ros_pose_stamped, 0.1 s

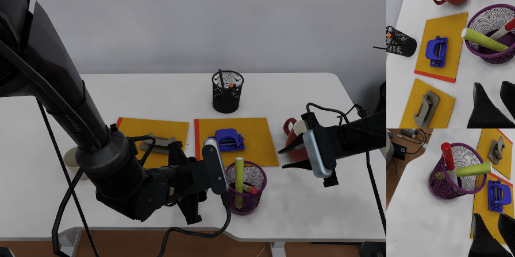R 249 -202 126, 24 65 -72, 86 20 47, 24. L 202 -25 121, 55 -45 -71, -83 -25 -49, 24. Camera -128 -15 603, 70 1 -71, 0 -100 -1
right_pose: {position: {x: 0.2489, y: -0.2024, z: 0.1258}, orientation: {x: -0.516, y: -0.770, z: -0.364, w: 0.091}}
right_gripper: {position: 0.0243}
left_pose: {position: {x: 0.2016, y: -0.0253, z: 0.1214}, orientation: {x: -0.691, y: 0.612, z: -0.383, w: 0.017}}
left_gripper: {position: 0.0244}

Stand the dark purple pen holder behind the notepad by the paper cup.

right_pose: {position: {x: 0.2481, y: -0.2014, z: 0.1203}, orientation: {x: -0.514, y: -0.768, z: -0.372, w: 0.092}}
right_gripper: {position: 0.0238}
left_pose: {position: {x: 0.2016, y: -0.0274, z: 0.1162}, orientation: {x: -0.687, y: 0.611, z: -0.393, w: 0.020}}
left_gripper: {position: 0.0243}
